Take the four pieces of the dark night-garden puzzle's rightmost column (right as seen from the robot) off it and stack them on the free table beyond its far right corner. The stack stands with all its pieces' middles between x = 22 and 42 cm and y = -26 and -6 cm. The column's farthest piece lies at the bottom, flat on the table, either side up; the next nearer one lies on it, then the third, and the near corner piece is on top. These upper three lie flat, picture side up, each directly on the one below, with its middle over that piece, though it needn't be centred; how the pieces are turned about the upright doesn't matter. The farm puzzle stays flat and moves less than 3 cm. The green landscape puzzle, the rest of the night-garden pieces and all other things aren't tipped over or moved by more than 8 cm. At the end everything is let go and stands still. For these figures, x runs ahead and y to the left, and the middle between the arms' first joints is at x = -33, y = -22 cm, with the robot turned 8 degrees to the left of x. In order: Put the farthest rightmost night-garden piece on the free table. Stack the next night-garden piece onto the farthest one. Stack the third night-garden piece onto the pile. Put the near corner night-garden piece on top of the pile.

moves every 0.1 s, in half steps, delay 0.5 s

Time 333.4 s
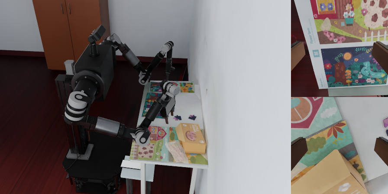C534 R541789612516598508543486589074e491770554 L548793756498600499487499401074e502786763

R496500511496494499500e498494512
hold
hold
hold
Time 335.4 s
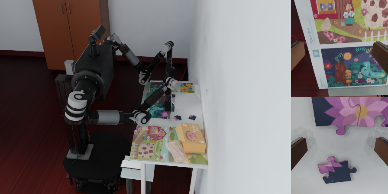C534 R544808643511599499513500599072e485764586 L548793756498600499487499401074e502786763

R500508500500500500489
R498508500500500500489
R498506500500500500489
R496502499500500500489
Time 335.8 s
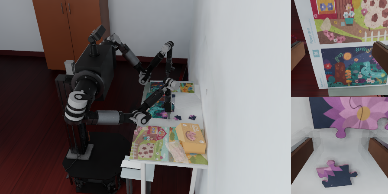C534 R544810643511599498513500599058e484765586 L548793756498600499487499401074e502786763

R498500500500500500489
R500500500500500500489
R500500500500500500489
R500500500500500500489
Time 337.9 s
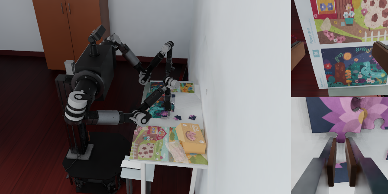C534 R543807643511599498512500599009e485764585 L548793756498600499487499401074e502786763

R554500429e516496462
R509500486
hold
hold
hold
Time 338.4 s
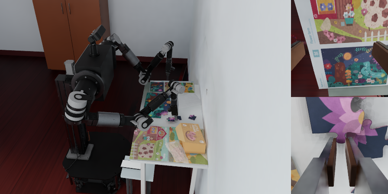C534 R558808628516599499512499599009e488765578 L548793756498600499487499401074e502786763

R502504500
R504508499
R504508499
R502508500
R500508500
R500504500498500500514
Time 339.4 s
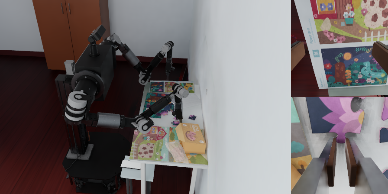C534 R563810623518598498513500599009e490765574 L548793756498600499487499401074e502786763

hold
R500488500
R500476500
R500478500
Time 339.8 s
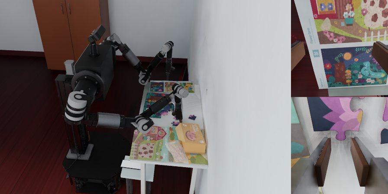C534 R563810622518598497513500599021e490765574 L548793756498600499487499401074e502786763

R500488500
hold
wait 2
R483502513502502502500e495506503
R438508544503504507500e485520513
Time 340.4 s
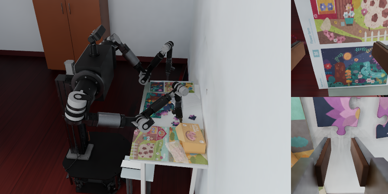C534 R563806622518598497513500599021e490763574 L548793756498600499487499401074e502786763

R389512571502506509500e471536521
R361512577502508509500e464542525
R368512566500506508500e466538524
R412508541499502506500e478522516
R468504514e491508506
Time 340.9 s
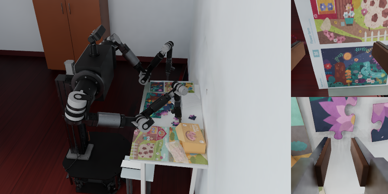C534 R559806625516599498514500599021e489764575 L548793756498600499487499401074e502786763

R496502501
hold
hold
hold
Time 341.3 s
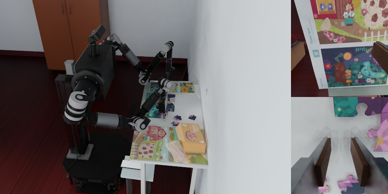C534 R533808639510600498520500598021e483771580 L548793756498600499487499401074e502786763

R500506500
R500510500
R500510500
R500510500
R500510500
R500506500
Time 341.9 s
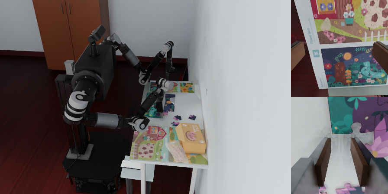C534 R530809641509600498520500598021e482773580 L548793756498600499487499401074e502786763

hold
hold
R500500498500500500495
R500500498500500500495
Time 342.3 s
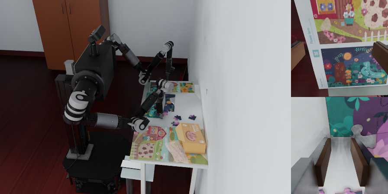C534 R530811641509600498520500598021e481773580 L548793756498600499487499401074e502786763

R500500500500500500494
R500500500500500500495
hold
hold
hold
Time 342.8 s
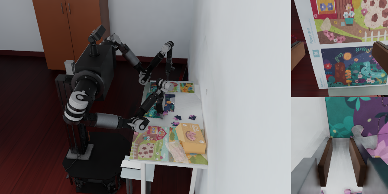C534 R530811641509600498520500598018e481774580 L548793756498600499487499401074e502786763

R500488500500500500505
R500476500
R500476500
R500488500
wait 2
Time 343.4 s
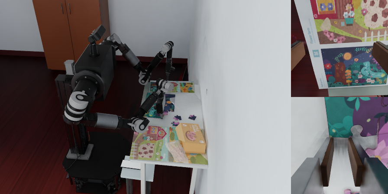C534 R530811640509600498520500598015e481773580 L548793756498600499487499401074e502786763

hold
R518500492e503498496
R561498462501502494500e509496486
R601496427500502490500e514496472
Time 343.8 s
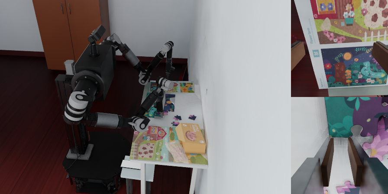C534 R530808640509600498519500598015e483772580 L548793756498600499487499401074e502786763

R616498406498500491500e519492467
R601500409498498491500e517492469
R563500435e511496478
R522500474e504498493
R503500496
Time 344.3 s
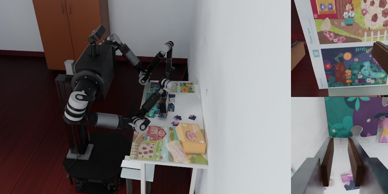C534 R540807634512599498520499598015e484771578 L548793756498600499487499401074e502786763

hold
hold
hold
R506504499
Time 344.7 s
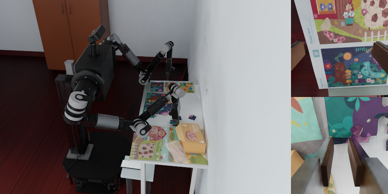C534 R557807619517598497519500598015e487770573 L548793756498600499487499401074e502786763

R513506499
R515504497
R513502499
R511502498
R511504498
R506502499
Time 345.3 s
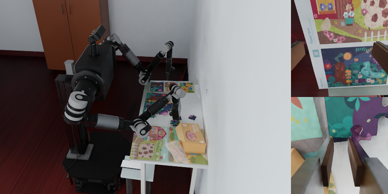C534 R558808618517598497519500598015e487770573 L548793756498600499487499401074e502786763

R502502500
R500506500
R500504500498500500514
hold
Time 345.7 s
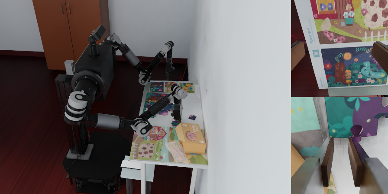C534 R561808618517598497519500598015e488768573 L548793756498600499487499401074e502786763

R500500500500500500494
R500500500500500500490
hold
hold
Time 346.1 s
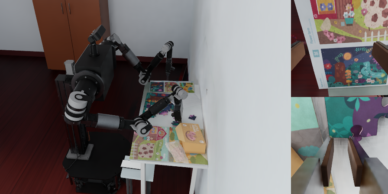C534 R562809618517598497519500598019e488768573 L548793756498600499487499401074e502786763

hold
hold
R500488500
R500476500
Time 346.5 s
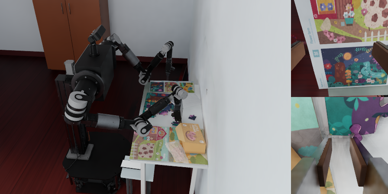C534 R562809618517598496519500598019e488768573 L548793756498600499487499401074e502786763

R500476500
R500488500
hold
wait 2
R479502520502500502500e495506505
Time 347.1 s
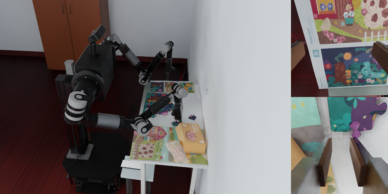C534 R562806618517598496519500598019e489767573 L548793756498600499487499401074e502786763

R426506570505498505500e484516519
R364512613504494509500e471528531
R328516619501490515500e466530536
R333516596499490514500e466526534
R389510554498492508500e477520520
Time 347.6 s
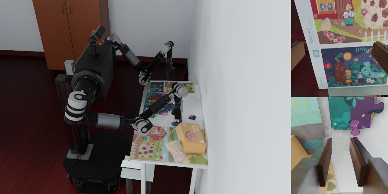C534 R561805619517598497519500598019e488767574 L548793756498600499487499401074e502786763

R459504518e491508506
R493502503
hold
hold
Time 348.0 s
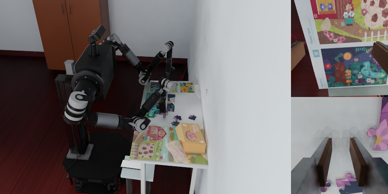C534 R530808641508600499515499599019e483771579 L548793756498600499487499401074e502786763

hold
R500506500
R500510500
R498510500500502500500
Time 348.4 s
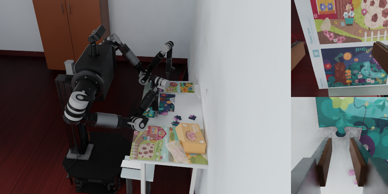C534 R521809645506600499512500599019e481774582 L548793756498600499487499401074e502786763

R498510500
R500510500
R498506500
R496502499
R498500500500500502495
R498500500500500502495
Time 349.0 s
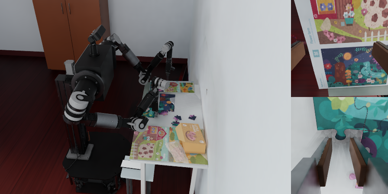C534 R520811646506600499513500599019e480775582 L548793756498600499487499401074e502786763

R500500500500500500491
R500500500500500500492
R500500500500500500495
R500500500500500500495
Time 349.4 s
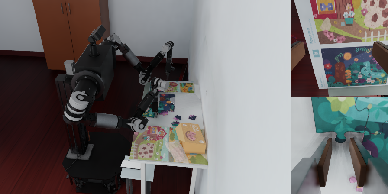C534 R520811646506600499513500599018e480775581 L548793756498600499487499401074e502786763

R500500500500500500495
R500488500500500500505
R500476500
R500476502
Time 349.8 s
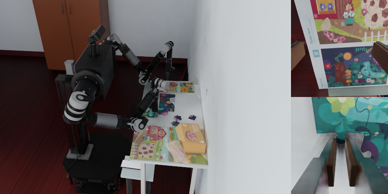C534 R520811646505600499513500599009e480775582 L548793756498600499487499401074e502786763

R500488500
hold
hold
hold
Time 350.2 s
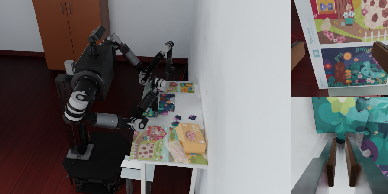C534 R520810645505600499513501599009e480774582 L548793756498600499487499401074e502786763

R526500491500500498500e505498495
R587498463502500492500e516488481
R644494426501502488500e530480465
R664492399499502485500e535472460
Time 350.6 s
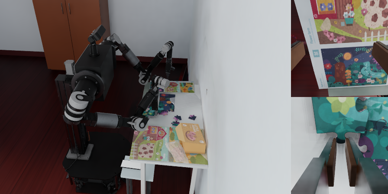C534 R520808645505600499513500599009e481773582 L548793756498600499487499401074e502786763

R644490397497498487500e531474461
R591494427495498493500e521480476
R532498472e508492491
R503498495
hold
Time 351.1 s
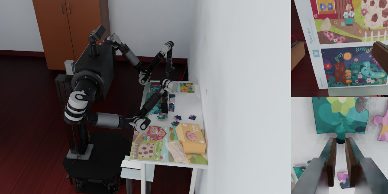C534 R543807634513599499513499599009e485770578 L548793756498600499487499401074e502786763

hold
hold
R508504500
R515506499
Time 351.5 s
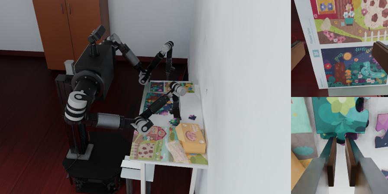C534 R559806622517598497512500599009e489766573 L548793756498600499487499401074e502786763

R513504499
R511504498
R511502498
R511502498
R506502499
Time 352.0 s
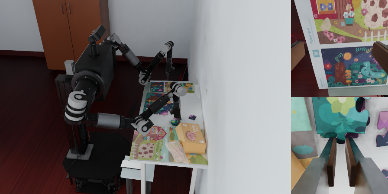C534 R560806622517598497512500599009e489766573 L548793756498600499487499401074e502786763

R502504500
R500506502
R500504502500500500514
R500500500500500500509
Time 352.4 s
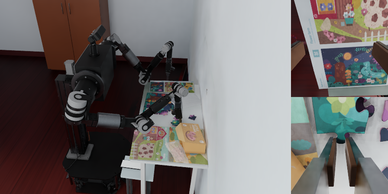C534 R563807621517598497512500599009e490765573 L548793756498600499487499401074e502786763

hold
hold
hold
hold
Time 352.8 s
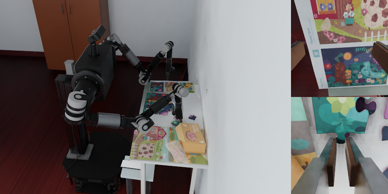C534 R563808621517598497512500599013e490764573 L548793756498600499487499401074e502786763

hold
R500488500
R500476500
R500476500
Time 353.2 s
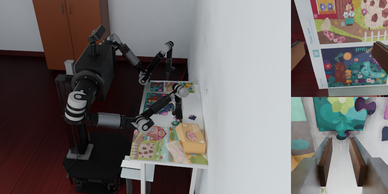C534 R563808621517598497512500599018e490764573 L548793756498600499487499401074e502786763

R500488500
hold
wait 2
R488502510502502500500e496506501
R454504533504506501500e489520506
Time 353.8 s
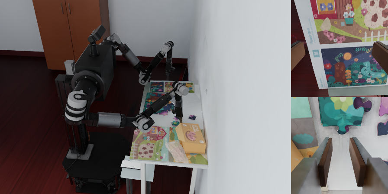C534 R563804621517598497512501599018e491763573 L548793756498600499487499401074e502786763

R410506557504508503500e478534510
R373510571503506505500e470542514
R346516574503504507500e464548515
R332518563500504508500e462548515
R339516546498502508500e465542513
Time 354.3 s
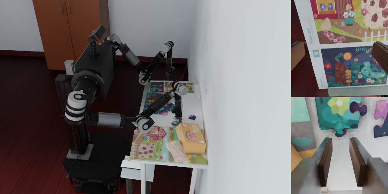C534 R560804623517598498514499599018e490764574 L548793756498600499487499401074e502786763

R367514529499498506500e469534510
R419508514e480520506
R471504504e493506503
R496502501
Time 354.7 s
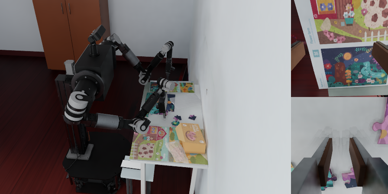C534 R530806638513599499520498598018e484773576 L548793756498600499487499401074e502786763

hold
hold
hold
R500506500
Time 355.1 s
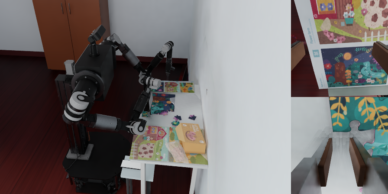C534 R507808643509600499519499598018e478779578 L548793756498600499487499401074e502786763

R500510500
R500510498
R500510498
R500510500
R500506500
hold
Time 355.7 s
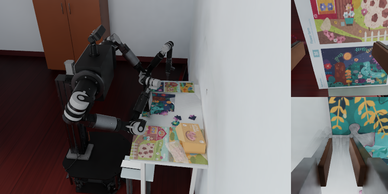C534 R506809643509600499519499598018e478780578 L548793756498600499487499401074e502786763

hold
R500500500498500500495
R500500500498500500495
R500500502500500500494
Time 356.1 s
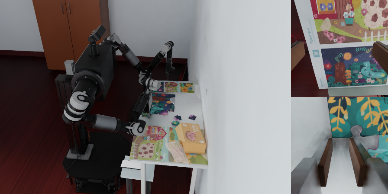C534 R507811643509600499520499598018e477781577 L548793756498600499487499401074e502786763

R500502500500500500495
hold
hold
hold
R500488500500500500505
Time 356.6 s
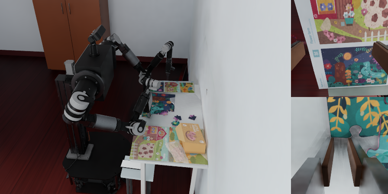C534 R507811643509600498520500598013e477780577 L548793756498600499487499401074e502786763

R500476500
R502476502
R502488502
hold
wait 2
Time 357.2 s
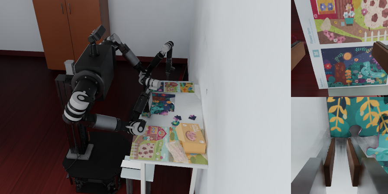C534 R507810643509600498520500598012e478780578 L548793756498600499487499401074e502786763

R515498497e502498498
R558496488502502498500e509492494
R606492471503502495500e517486489
R639490451502502492500e522480484
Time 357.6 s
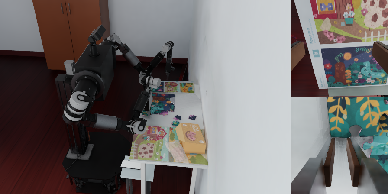C534 R507807643509600498520500598012e479778578 L548793756498600499487499401074e502786763

R649494433500502492500e524476483
R642496419497502493500e524474483
R622500417496500497500e524474485
R590502429496498497500e519478486
R550500455496498497500e510488490
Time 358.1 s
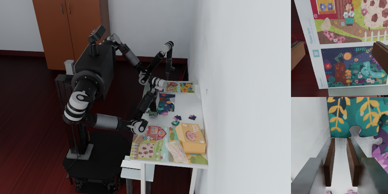C534 R524806639512599499520498598012e481776577 L548793756498600499487499401074e502786763

R518500483e504494499
R503500496
hold
hold
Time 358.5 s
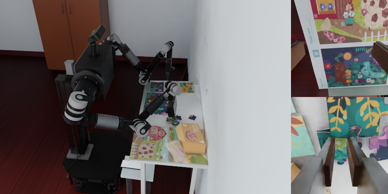C534 R553806622517599498520499598012e486771574 L548793756498600499487499401074e502786763

hold
R506504499
R513506499
R513504499
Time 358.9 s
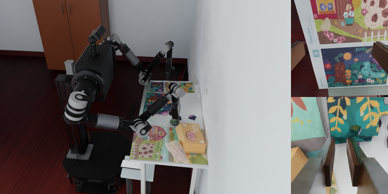C534 R557806618518598497520500598012e487770572 L548793756498600499487499401074e502786763

R511502498
R511502498
R510502500
R508502500
R504504501
R500506500
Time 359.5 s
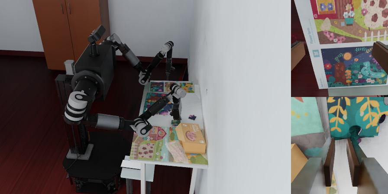C534 R560807618518598496520500598012e488769572 L548793756498600499487499401074e502786763

R498504500500500500514
R500502500500500500506
hold
hold
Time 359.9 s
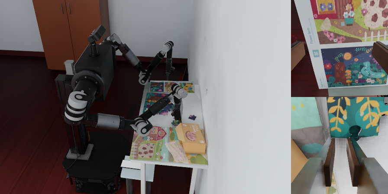C534 R562808618518598496520500598012e488768573 L548793756498600499487499401074e502786763

hold
hold
hold
R500494500
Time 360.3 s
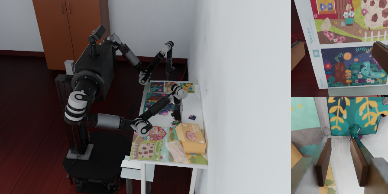C534 R561808618518598497520500598019e488768573 L548793756498600499487499401074e502786763

R500488500
R500484500500500500518
R500482500500500500518
R500490500500500500505
R500498502
hold
